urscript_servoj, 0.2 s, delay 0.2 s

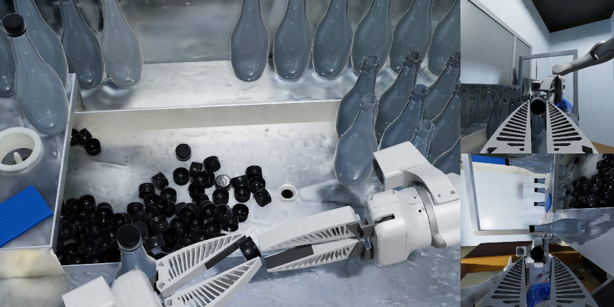R joints -42 -61 -66 -79 96 -65 57, 376 -57 289, -12 98 -18, 3 -18 -98, 49. L joints 89 48 48 -86 -45 -47 -38, 378 -18 282, 40 -90 18, -91 -40 4, 28. Camera 20 17 981, 59 -3 -81, -6 -100 0
servoj([-0.7352, -1.0561, -1.1463, -1.3719, 1.6675, -1.1419, 0.9985]) # right
rq_move(151) # right
servoj([1.5483, 0.8306, 0.8362, -1.5097, -0.7910, -0.8227, -0.6563]) # left
rq_move(196) # left

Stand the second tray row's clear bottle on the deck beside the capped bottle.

servoj([-0.7578, -1.1378, -1.1386, -1.3639, 1.6162, -1.0337, 1.0891]) # right
rq_move(150) # right
servoj([1.6143, 1.0218, 0.7969, -1.9785, -0.7891, -0.3742, -0.2063]) # left
rq_move(255) # left
